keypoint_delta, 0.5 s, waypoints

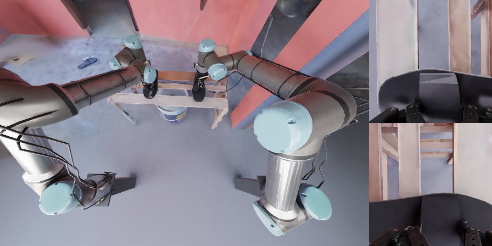R 106 678 554, -1 100 0, -7 0 -100, 55. L -256 677 578, 0 100 0, 7 0 100, 54. Camera 1178, 0 92 38, 100 1 0

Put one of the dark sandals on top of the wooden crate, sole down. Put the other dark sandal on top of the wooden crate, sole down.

R500503500497500459503499540 L499503500498500461503501541
